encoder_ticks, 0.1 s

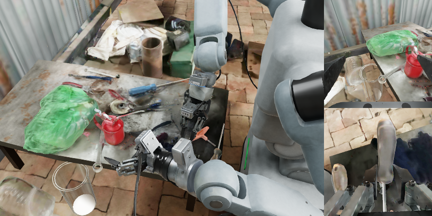R joints -137 -74 87 124 111 -19 21, 265 155 97, 7 55 -83, 98 -19 -4, 24. L joints 98 -62 -73 -135 -37 35 27, 421 331 246, 93 -26 -26, -27 -96 -4, 101. Camera 169 717 859, 21 -66 -72, -95 -31 0
495,1211,3043,3462,3307,1830,2287,24,3166,1340,1218,515,1622,2443,2352,101

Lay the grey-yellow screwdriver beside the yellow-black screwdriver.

461,1180,3066,3483,3335,1844,2353,0,3166,1340,1218,515,1622,2443,2352,101
